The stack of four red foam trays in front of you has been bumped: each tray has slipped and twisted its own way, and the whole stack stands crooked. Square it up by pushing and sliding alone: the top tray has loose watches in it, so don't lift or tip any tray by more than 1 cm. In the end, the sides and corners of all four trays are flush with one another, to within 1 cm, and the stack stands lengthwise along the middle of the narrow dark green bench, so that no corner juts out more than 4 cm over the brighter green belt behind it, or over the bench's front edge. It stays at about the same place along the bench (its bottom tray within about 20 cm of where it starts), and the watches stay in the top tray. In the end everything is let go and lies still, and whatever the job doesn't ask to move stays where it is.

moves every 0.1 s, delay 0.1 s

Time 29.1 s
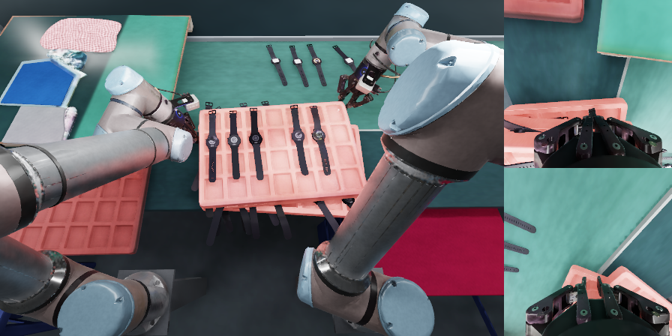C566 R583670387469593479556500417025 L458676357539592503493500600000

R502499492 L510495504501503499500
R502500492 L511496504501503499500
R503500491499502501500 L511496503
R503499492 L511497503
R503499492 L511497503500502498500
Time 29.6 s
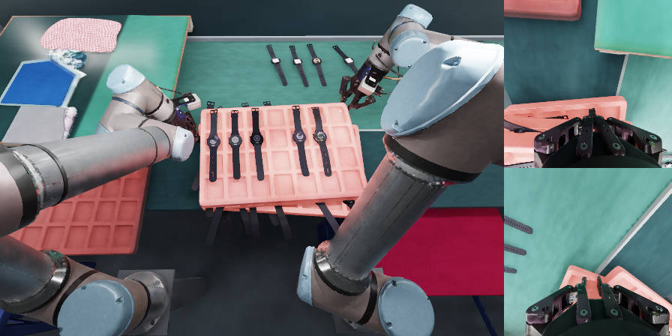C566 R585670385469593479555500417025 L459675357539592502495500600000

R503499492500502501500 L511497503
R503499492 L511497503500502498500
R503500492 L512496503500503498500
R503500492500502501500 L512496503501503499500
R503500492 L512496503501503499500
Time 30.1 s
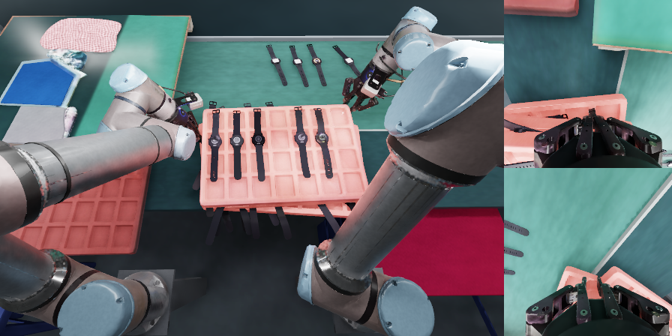C566 R587670383468593480554500416025 L461676358539592502496500600000

R503499492 L512496503501503499500
R503499492499502501500 L511497503
R503499492 L511497503
R503499492 L511497503500502498500
R503499491499502501500 L512497503
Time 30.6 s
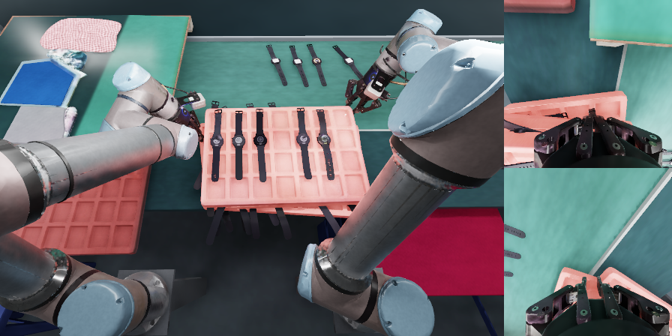C566 R589670382468592480552500415025 L462675358539592501498500600000

R503500491 L512497503500503498500
R503500491 L512497503500503498500
R503499492500502501500 L512496503501503499500
R503499492 L512496503501503499500
R503499492 L512496503
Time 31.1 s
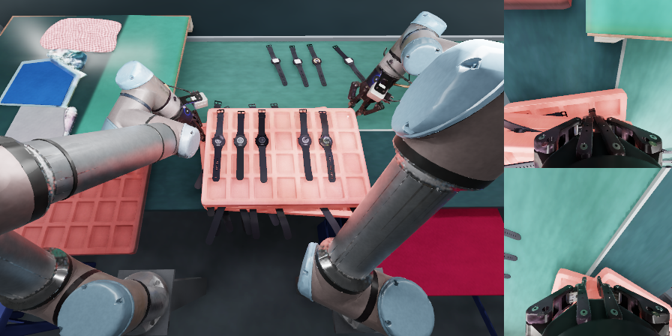C566 R591670379467592480550500414025 L464675359539592500500500600000

R502499492500502501500 L512497503
R502500492 L511497503500502498500
R502500492 L512497503
R503500492500502501500 L512497503500503498500
R503499492 L512496503500503498500
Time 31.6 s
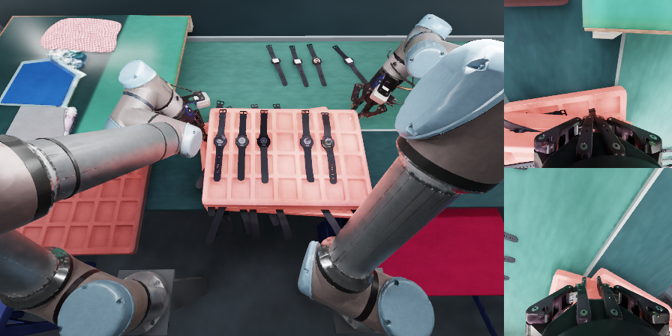C566 R593670377467592481549500413025 L465676359539592500501500600000

R503499492 L512496503500503499500
R503499492500502501500 L512496502500503499500
R503499492 L512497502
R503499492 L512497502
R503499492499502501500 L512497503501502498500
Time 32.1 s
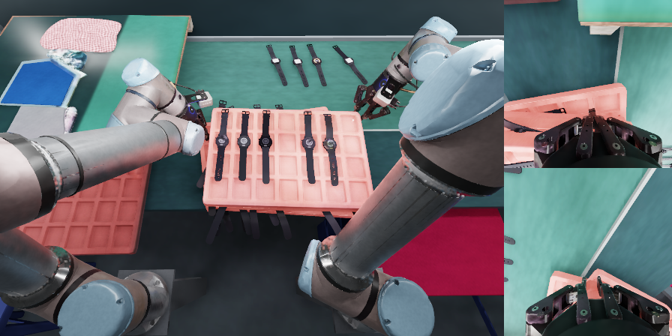C566 R595670375466592482547500412025 L467675359539592498504500600000

R503500492 L512497503
R503500492 L512497503501503498500
R502499493500502501500 L512497503501503498500
R502499493 L512497502
R501499495 L511496502
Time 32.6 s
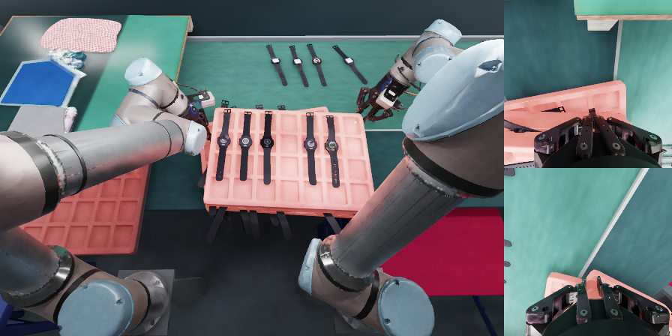C566 R597670373466592482546500411025 L469676360539592498505500600000

R500499496 L510497502
R499499497 L509497501
R498500499 L508498501
R497500499 L507499501
R497500500 L506500501
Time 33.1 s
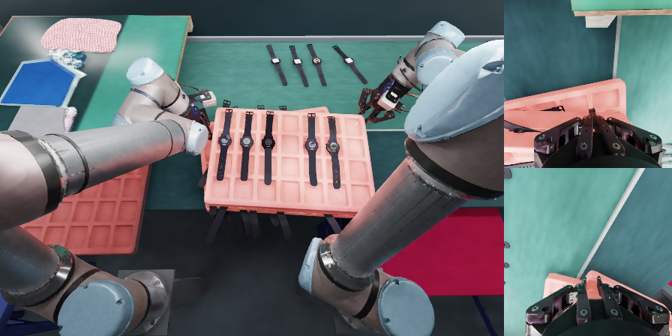C566 R597670372466592483545500411025 L469676360539592498506500600000

R497501500 L506500501
R497501500 L506500500
R498501500 L505500500500501499500
R499500500500501500500 L503501500
L503501499
R500500501 L502501499499500500500
R500499501 L501501499
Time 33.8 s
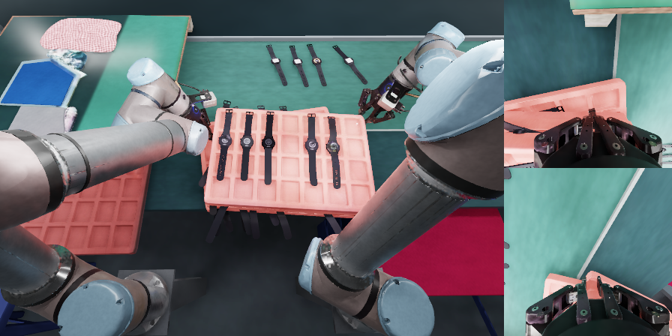C566 R598671372466592483545500411025 L470676360539592498506499600000

R501499502 L500501499
R502499502 L499501499
R503499503 L498501499
R503499503 L497501500
R504500503 L496501500
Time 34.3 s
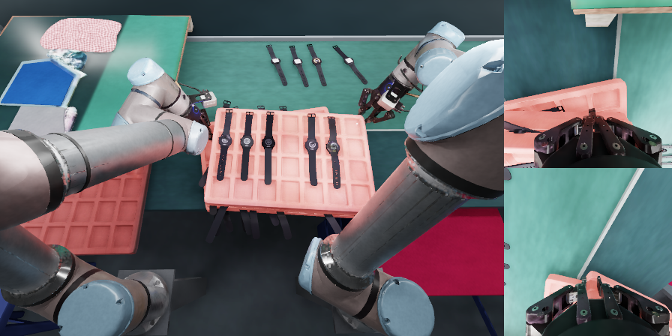C566 R598670373466592483544500410025 L469676360539592498506500600000

R504500503 L496501500
R504500503 L496501500
R504500503 L496501500
R504500503 L495501500
R504500503 L496501500
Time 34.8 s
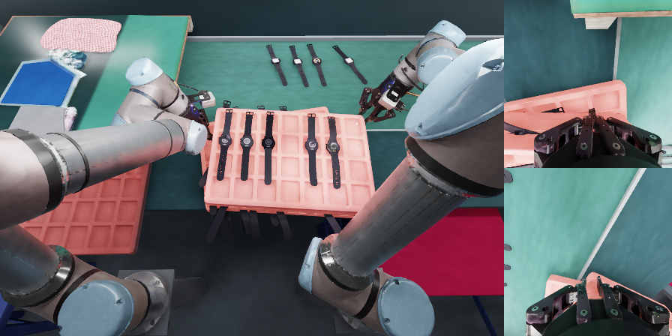C566 R599670374466592483544500410025 L468676360539592498506500600000

R504500502 L497501500
R503500501 L498501500
R502500501
hold
hold
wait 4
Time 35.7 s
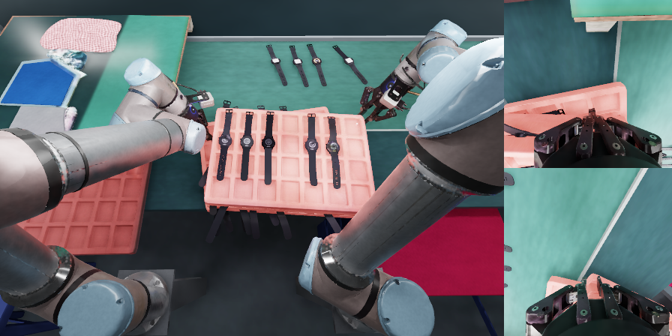C566 R600670374466592483544500410025 L467677360539592497506500600000

hold
R503502499500503500500
R506503498500507500500
R510507495500513501490 L501501500
R512510493500519502490 L501502500500500499500
R511510493500519502490 L501502500
R509512491500520502490 L501503500
R507514489500521502487 L501503500500501498500
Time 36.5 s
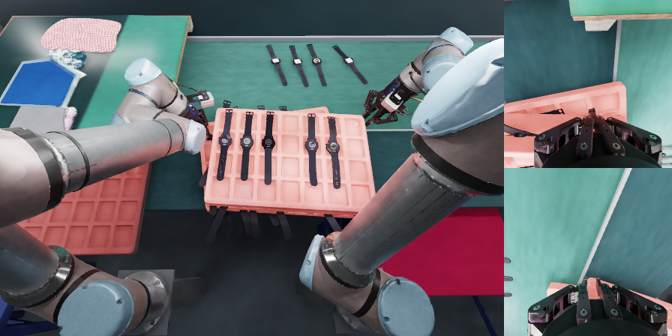C566 R603673373462592488530500405015 L468677360540592497506500600000

R505514488500520502492 L501503499
R502515488500519502485 L500503499
R500514488500517501485 L500503499
R498514488500516501488 L500503499
R497513489500514501493 L500503499
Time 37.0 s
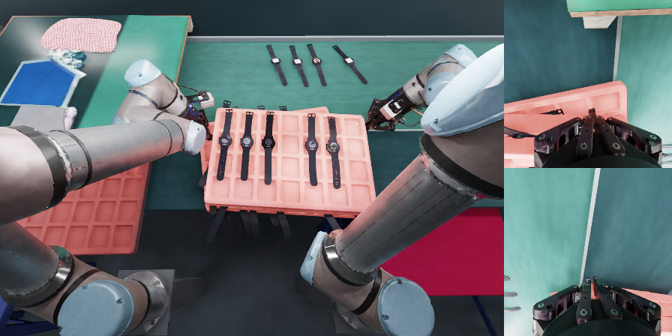C566 R604678369459591496511500401004 L468677360541591497507500600000

R497512490500513501500 L500502499
R498508492500509501500
R497507493500508501500 L500501500500500499500
R497506494500507501500
R497506494500507501500 L500501500
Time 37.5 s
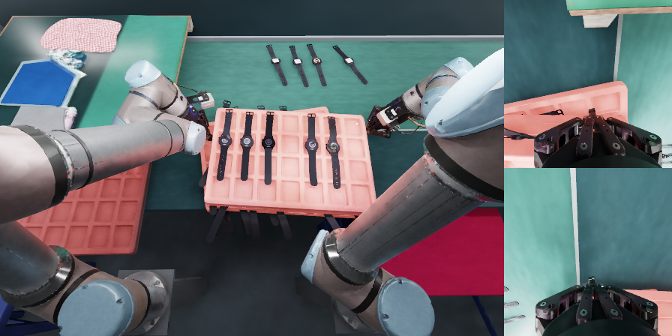C566 R603681366458591500500500400000 L468678360541591497507500600000

R497506494500507500500
R497506494500506500500
R497505496500505500500
R496503497500503500500 L502501500
R495501499 L503501500
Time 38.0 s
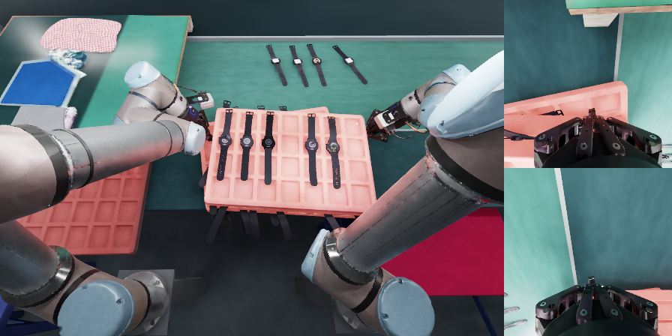C566 R602683365458591502494500400000 L468678360542591497507500600000

R494500499 L504500500
R494499500 L505500499
R494499500 L505500499
R494499500 L505500499
R495499500 L505500500
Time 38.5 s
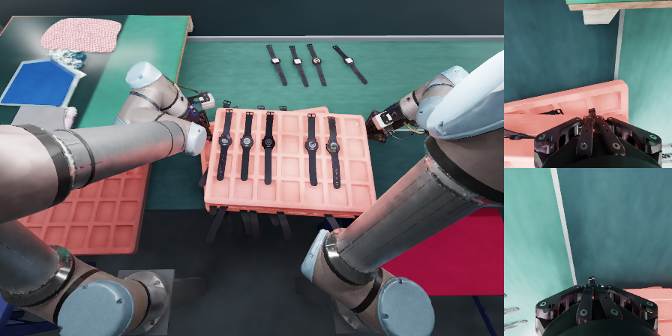C566 R601683365458591502494500400000 L469678360542591497507500600000

R495499501 L504500500
R496499501 L504499500
R495499501 L504499500
R496499500 L503498500
R496499500 L503498501500500499500
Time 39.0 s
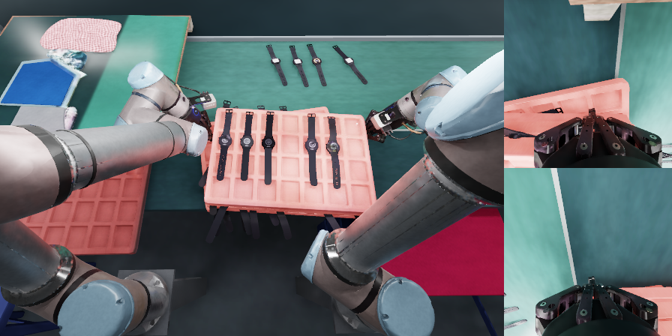C566 R600683365458591502493500400000 L470678360542591497507500600000

R496498500 L503498501
R496497501501500501500 L502498501
R496496501 L502497501
R496495501 L502497501
R495494501 L502497501
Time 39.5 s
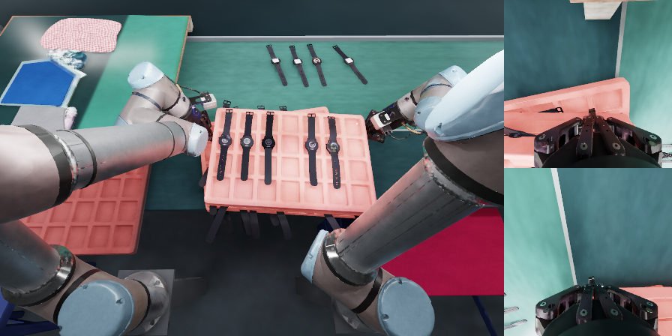C566 R600683365458591503493500400000 L471678360542591497507500600000

R495494500 L502497501
R496495500 L502497501
R496496500 L502497501
R496497500 L502497501
R496498500 L502497501
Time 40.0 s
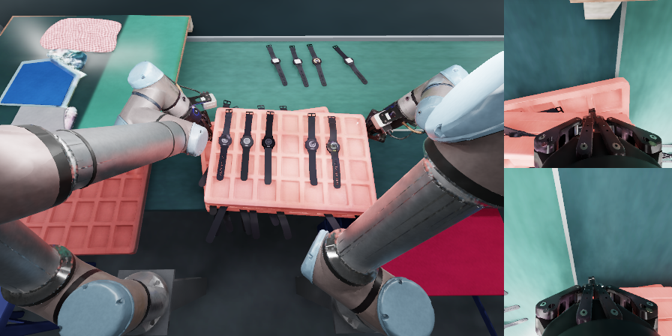C566 R600682365458591503493500400000 L471678360542591497507501600000

R496498500 L502497501
R496498501 L502497501
R496498501 L502497501
R496498501 L502497501
R496498501 L502497501
R496498501 L502497501
R496498501 L502497501
R496498501 L502497501
R496498501 L502497501
R495498500 L502497501
R494498500 L503497501
R493498501 L503497501
R493498501500500501500 L502497501
R492498503500499501500 L501497500
R491498504 L500497500
R489498506 L499497500501499500500
R488498507499498502500 L499497500
R488499508 L498497500501498500500
R487499508499497502500 L497497500
R486499509500497502500 L497497500500498499500
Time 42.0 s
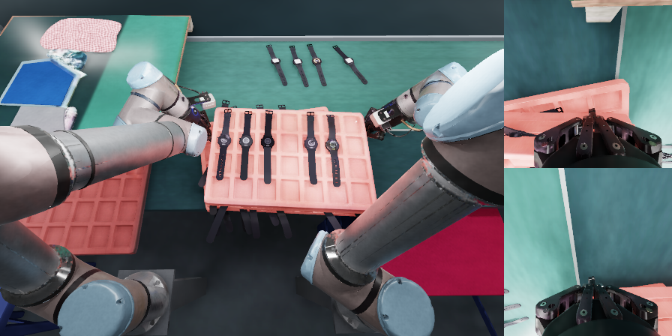C566 R599682367458591502495500400000 L470678360542591497506500600000

R486499509500497501500 L496497500
R486499509 L496497500500498499500
R486499509 L497497500
R486499509500498501500 L497497500501498499500
R486499509 L497497500501498499500
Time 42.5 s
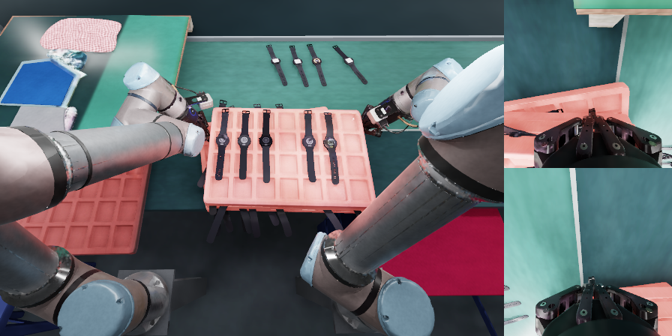C566 R597682370458591501497500400000 L468678360542591498504501600000

R486499509500497502500 L497497500501498499500
R486499508500497502500 L497497500501498500500
R486499508500497502500 L497497500501498500500
R486499508500497502500 L496497500501498500500
R485499509 L496497500501498500500
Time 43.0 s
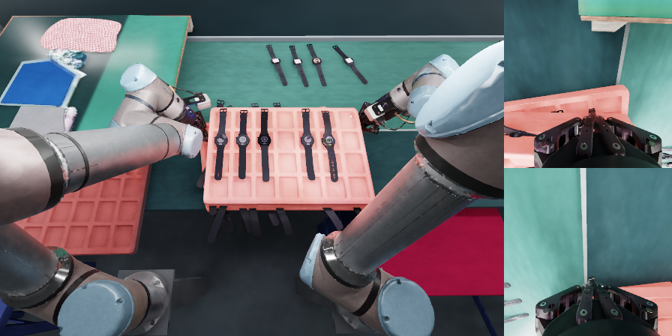C566 R595682372458591500500500400000 L466678359542591499501500600000

R485499509 L496497500501498499500
R485499509500498501500 L496498500500498499500
R485498509500498501500 L496498500500498499500
R485498509500497501500 L497497500500498499500
R486499508500497501500 L497497500501498499500
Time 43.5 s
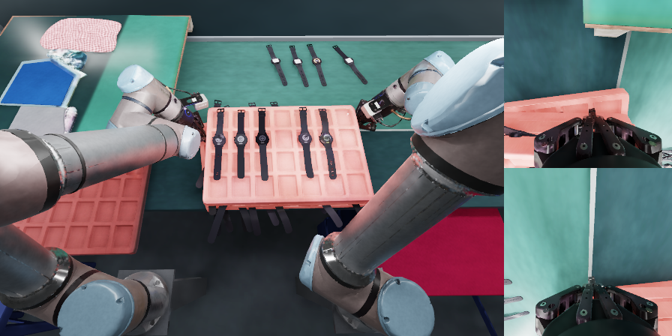C566 R593682375458591500502500400000 L465678359542591500499501600000

R486499508499497501500 L497497500501498500500
R486499508499497501500 L497497500501498500500
R486499508499497501500 L497497500501498500500
R486499508 L497497500
R485499508 L497497500501498499500
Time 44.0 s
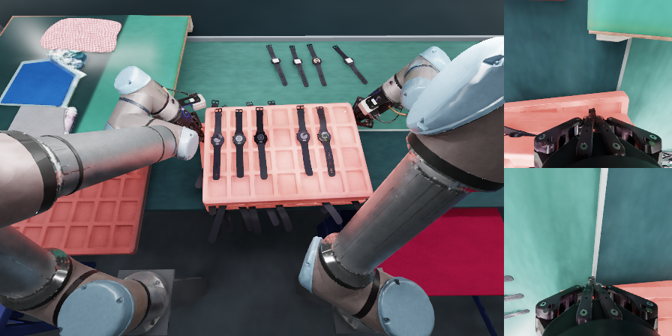C566 R591682378458591498504500400000 L463678359542591501497500600000

R485499508500498502500 L497497500501498499500
R485499508500498502500 L497497500501497499500
R485499508500497502500 L497497500
R485499508500497502500 L497497500
R485499508500497501500 L497497500500498500500
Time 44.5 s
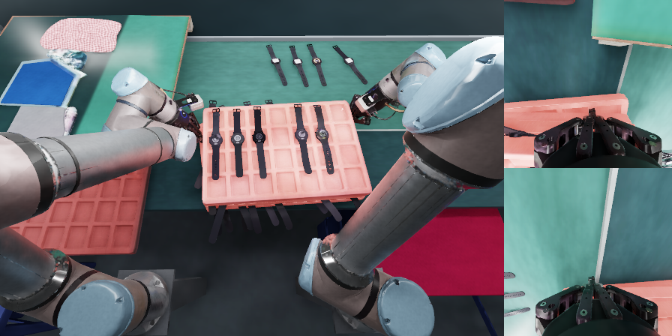C566 R589682381458591497506500400000 L462678359542591502494500600000

R485499508 L497497500
R485499508 L497497500500498500500
R485499508500498501500 L497497500
R485499507500497501500 L497497500501498499500
R484498507500497501500 L496497500
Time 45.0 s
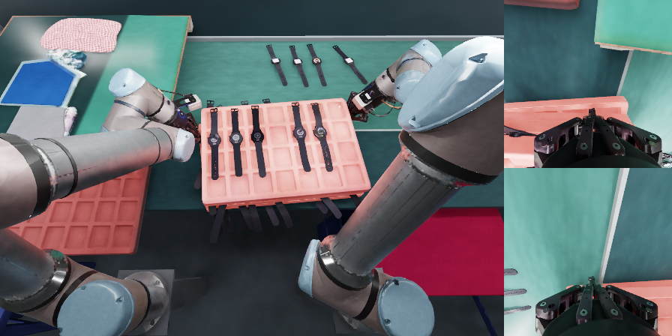C566 R587682383458591497508500400000 L460678358542591503492501600000

R484498507500497502500 L496497500501498499500
R484499507499497502500 L496497500501498499500
R485499508499497502500 L497497501501497500500
R485499508 L497497501
R485499508 L497497501
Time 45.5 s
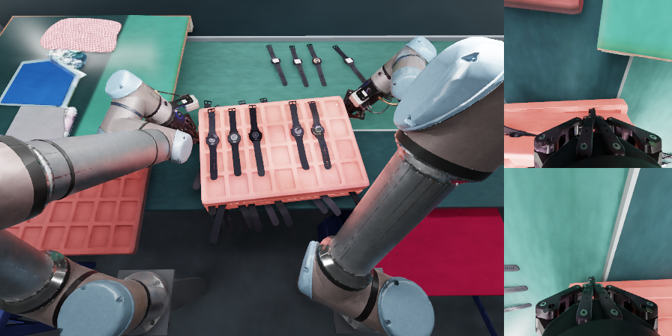C566 R585682386458591495511500401000 L458678358542591504490501599000

R485498508500498501500 L497497501501498500500
R485498508 L497497501
R485498508500497501500 L497497501501498499500
R485498508500497501500 L497497501
R485499508500497501500 L497496501501498499500
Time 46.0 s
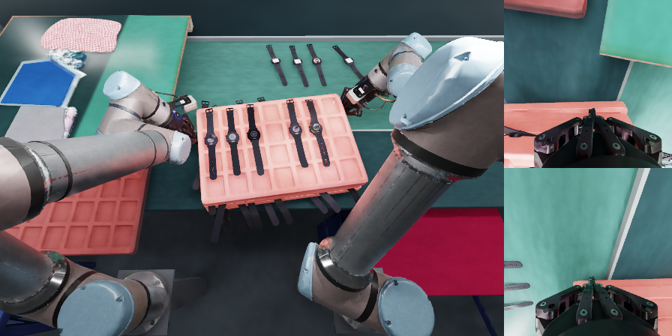C566 R583682389458591494513500401000 L457678358542591505488501599000

R485499507500497501500 L497496501501498499500
R486499507 L498496501
R486499506 L498496501501498499500
R487499505 L499496501
R488499503 L500496501
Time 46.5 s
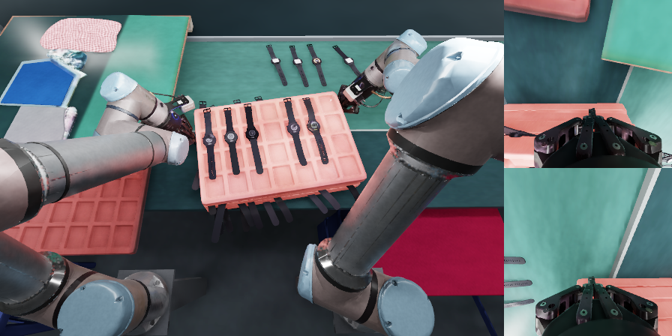C566 R581682391459591494515500401000 L456678357542591506485501599000

R490499502 L501497502
R492500502 L501497502
R493501501 L502498502
R494502501 L502498502
R495502500 L502498502
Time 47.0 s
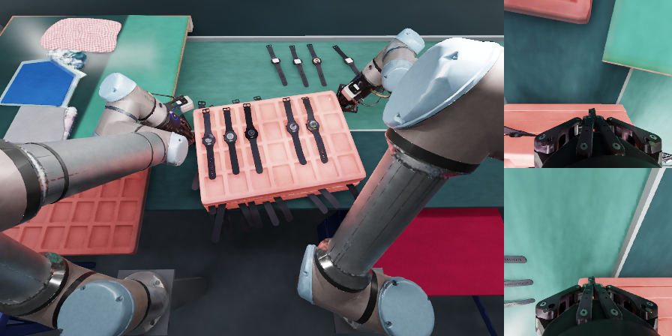C566 R580682392459591494515500401000 L455678357542591506485501599000

R495502499 L502499502
R496502499 L501499502501499500500
R497501499 L500499501
R498501500 L499499501
R499501500
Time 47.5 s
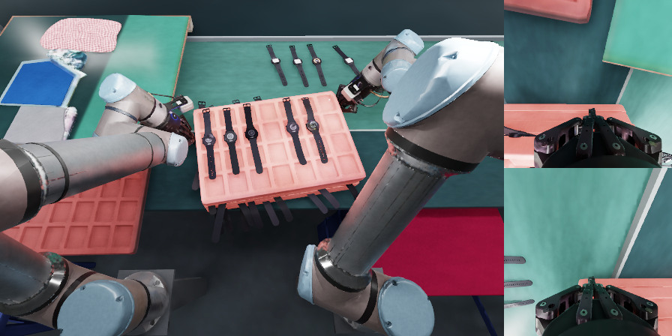C566 R580683392458591493516500401000 L455678358542590506484500599000

R500501500 L498500500
L497500500
R501500500 L496500500
R502500500 L495500500
R503500501 L495500499
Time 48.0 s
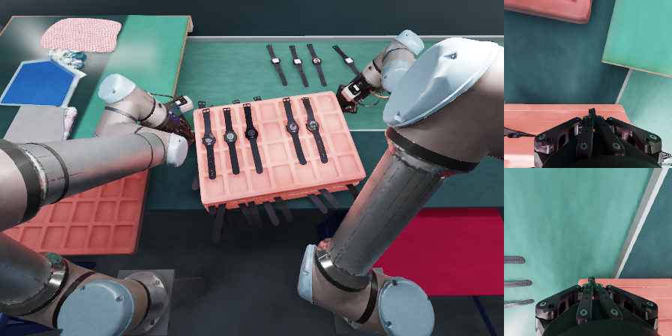C566 R580683392458590493516500401000 L455678358542590507484500599000

R504500501 L495500499
R504500501 L495500498
R504500501 L495500498
R504500501 L495500498
R504500501 L495500499
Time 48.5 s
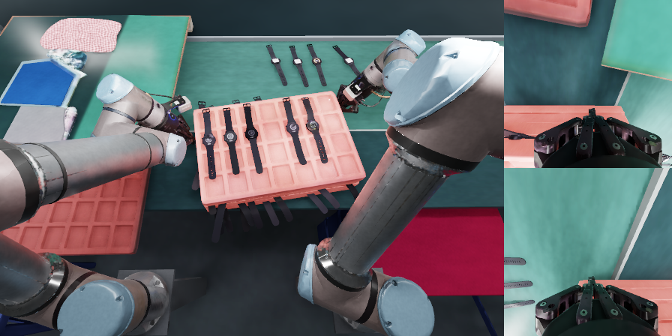C566 R581683392458590493516500401000 L454678358542590507484500599000

R503500500 L496500499
L497500499
L498499499
hold
hold
hold
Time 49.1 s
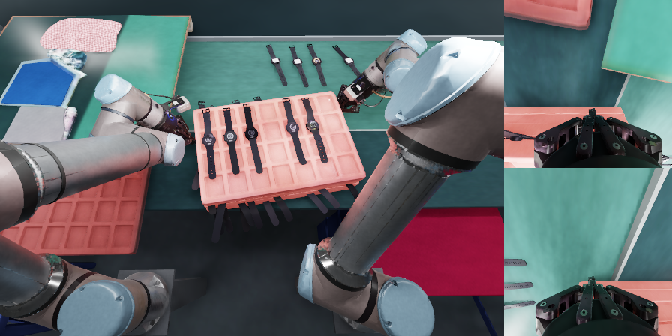C566 R582683392458590493516500401000 L453678357542590507484500599000

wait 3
R500501504500496500500
R500501507499492501500
R501503513499485502500
R500505517498480503500
R500504515498482503500
R499506515498479503500
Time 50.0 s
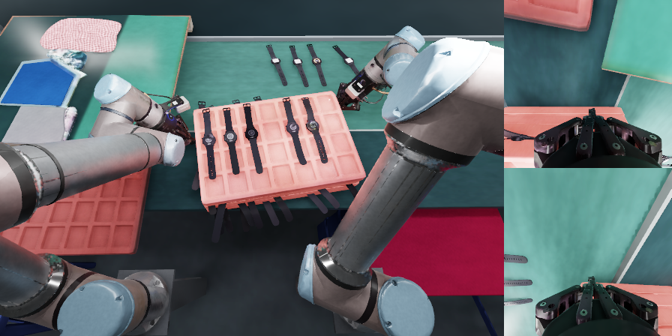C566 R582684395457589487528499404000 L453678357542590507484500599000

R498507515498477504500
R498506512498481503500
R496507512498479503500
R495508511498478503500
R495507509499481503500
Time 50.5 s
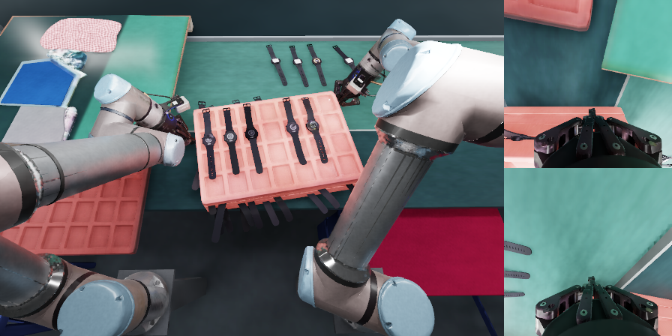C566 R582685399458588476547499412000 L453678357542590507484500599000

R494508507499481503500
R493509506498481503500
R492509505498482503500
R494508504498485503500
R494507503499486503500
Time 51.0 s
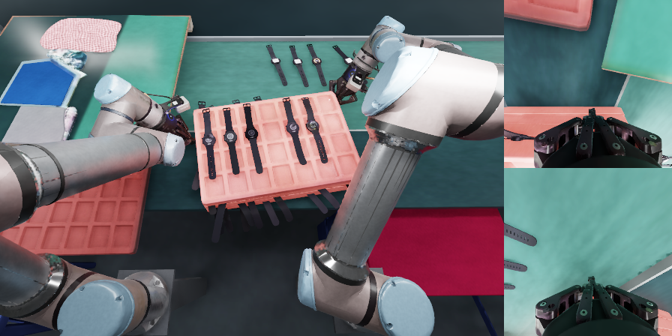C566 R580688401461586467564499423000 L453678357542590507484500599000

R494507502499487502500
R495506502499490502500
R494504500499493501500
R494503498500495501500
R494502497
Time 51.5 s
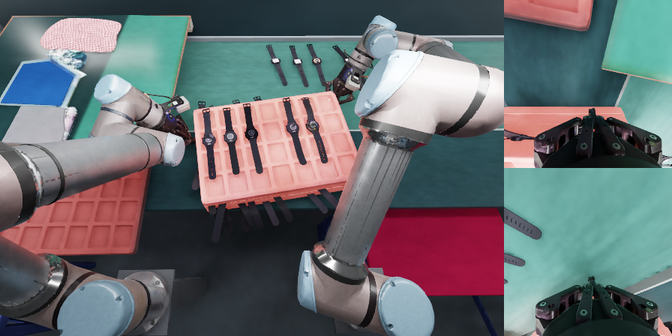C566 R579690401463585462572500430000 L453678357542590507484500599000

R495501496
R495501496
R495499496
R495498497
R496498497
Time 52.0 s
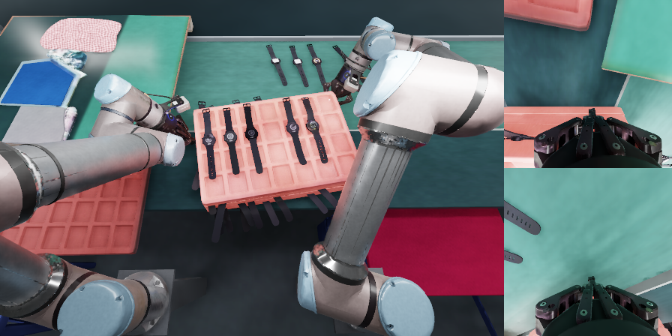C566 R577690400464585462573500431000 L453678357542590507484500599000

R495498497
R494498496
R494498496
R493498496
R492497496498500501500
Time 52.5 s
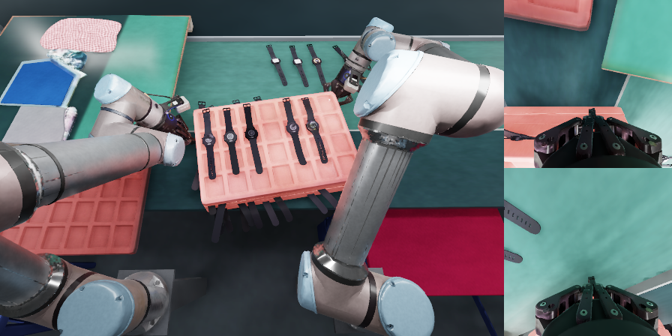C566 R577690400464585462573500431000 L453678357542590507484500599000

R492497497
R492495497
R493494499
R500500500500500500500
hold
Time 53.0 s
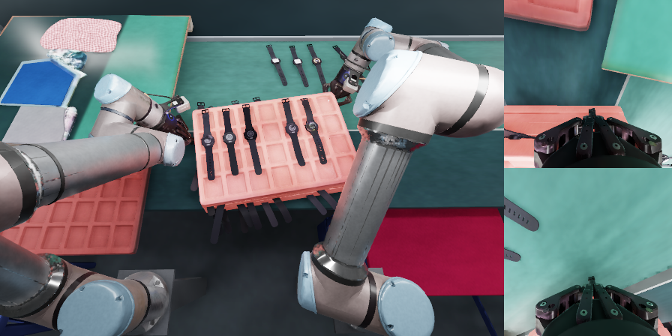C566 R577690399464585461573499431000 L453678357542590507484500599000

R500505498
R500510497
R500509497498500502500
R500506498496501504500
R501504498495501506500
R501503498494501506500
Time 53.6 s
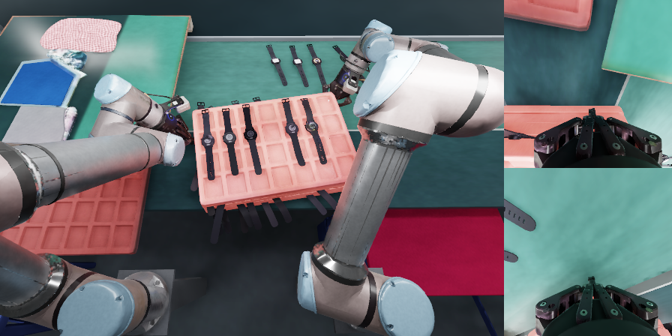C566 R577691399462583460572500431000 L453678357542590507484500599000

R500503498495501505500
R499504497496500503500
R499503497497500502500
R498503497
R498503497
